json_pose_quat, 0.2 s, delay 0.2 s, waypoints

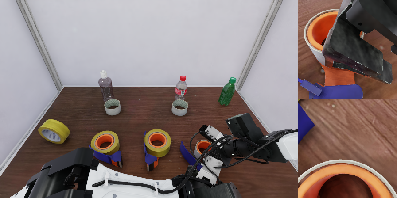R 256 -226 26, 38 46 -80, 76 -65 -2, 92. L 159 -181 48, 73 -41 -55, -50 -86 -3, 65. Camera -80 6 575, 77 0 -63, 0 -100 0
{"right": {"position": [0.256, -0.226, 0.026], "rotation": [0.141, -0.864, -0.393, -0.282], "gripper": 0.092}, "left": {"position": [0.159, -0.181, 0.048], "rotation": [0.112, 0.848, -0.237, 0.460], "gripper": 0.065}}

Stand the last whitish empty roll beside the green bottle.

{"right": {"position": [0.255, -0.228, 0.034], "rotation": [0.146, -0.852, -0.398, -0.307], "gripper": 0.093}, "left": {"position": [0.160, -0.182, 0.051], "rotation": [0.111, 0.848, -0.233, 0.462], "gripper": 0.066}}
